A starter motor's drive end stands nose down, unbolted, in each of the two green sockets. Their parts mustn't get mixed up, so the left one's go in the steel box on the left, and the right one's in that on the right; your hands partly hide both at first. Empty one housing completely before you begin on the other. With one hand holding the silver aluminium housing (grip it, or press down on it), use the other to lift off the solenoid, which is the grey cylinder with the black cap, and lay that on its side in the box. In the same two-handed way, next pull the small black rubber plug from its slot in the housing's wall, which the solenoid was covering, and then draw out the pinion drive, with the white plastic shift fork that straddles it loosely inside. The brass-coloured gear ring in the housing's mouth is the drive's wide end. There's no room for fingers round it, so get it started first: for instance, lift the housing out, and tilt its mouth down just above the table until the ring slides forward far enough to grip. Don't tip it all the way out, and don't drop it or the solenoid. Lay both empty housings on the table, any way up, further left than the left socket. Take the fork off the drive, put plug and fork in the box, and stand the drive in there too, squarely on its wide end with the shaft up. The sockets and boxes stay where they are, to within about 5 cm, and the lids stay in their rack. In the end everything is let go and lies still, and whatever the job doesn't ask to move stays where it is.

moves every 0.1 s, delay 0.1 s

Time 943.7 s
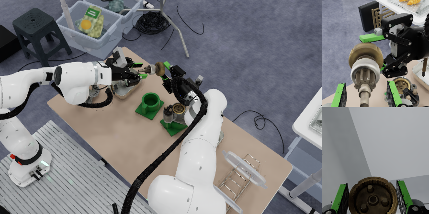C557 R495738458434477572465594497062e513706304 L478732447582541539536516408054e325696379

L508503505500500500460
L504500501500500500460
L500500499501500500460
L500500499501500500460
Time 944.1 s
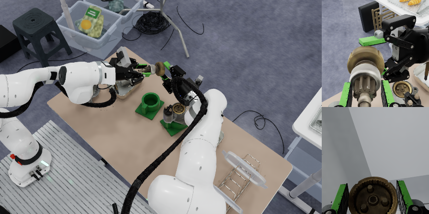C557 R495738458434477572465594497062e513706304 L481733448582541539536516408035e328695380

L500501500500500500470
L500501499500500500472
L500501499500500500472
R499500500500499500514 L500501500500500500472
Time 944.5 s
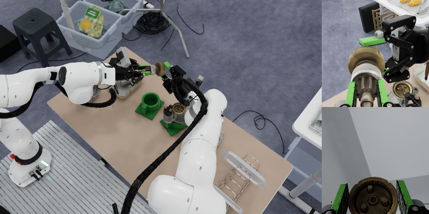C557 R495738458434477572465594498062e513706304 L481733448582541539536516408028e328695380

R499499500500499500514
R509503499500500500514 L497499498
R520508497500500500509 L493496497
R526513494502500497500 L489496500499500501490
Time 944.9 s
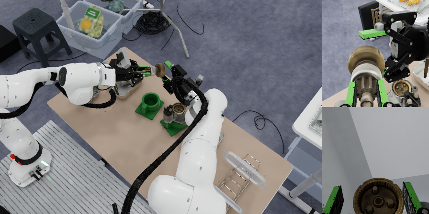C557 R497737457434477572465594497076e513706304 L481734447582541539536516408028e328695380

R522513492503499495500 L487497502498500503490
R507512490507498487500 L487508511496499508490
R498511486512498480500 L486517518494499512490
R497513482515497476500 L484524524492499516490
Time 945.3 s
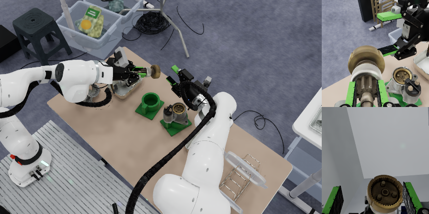C557 R503741454430480569478597506076e516707303 L475738450577551538535515408028e324696380

R498517480516497474500 L484525526491499517490
R500520478516497473500 L483527526490498518490
R502521478516497472500 L483527527491498517490
R504524477516497472500 L482528527491499517490
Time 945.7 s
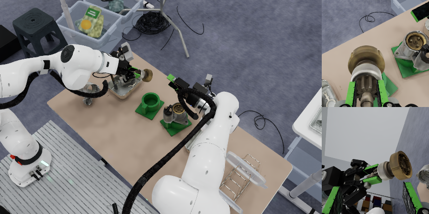C557 R502746446422492562515594530076e515705301 L467752460560574531534511407028e326695385

R506526478517497473500 L482529527491499518490
R507531478517497473500 L481530527490499518490
R508532477516497473500 L481530527491498518490
R511533477516497473500 L480531527491499517490
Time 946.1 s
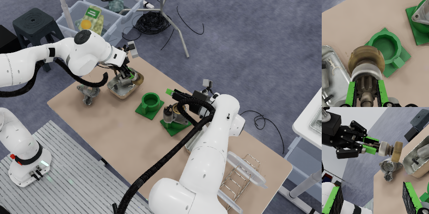C557 R504756437419509559547570554076e513703298 L458767470536591520534507406028e333694393

R512535476517497473500 L479532526491499518490
R515540476517497473500 L479532526490499518490
R516541476516498473500 L478532527490498518490
R515537479514498477500 L482528524492498515490
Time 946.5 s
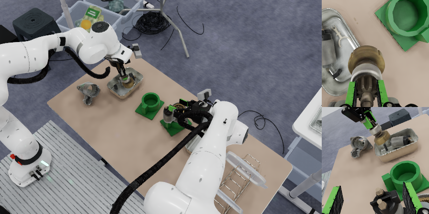C557 R510771427425528560566525571076e509700293 L446785482507600504535502406028e345695407

R513533481512498480500 L484523520494499513490
R510525487508498486500 L490513512496500509490
R508518491505499491500 L493507508497500506490
R503508495502500496500 L497500505
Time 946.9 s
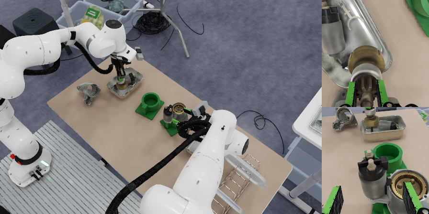C557 R514780422430534562567503574076e507699291 L441793488493600498536501407028e351698417

R502505497 L499498502
R501502498 L501497501
R501503499 L501497501
R501504499 L501497500
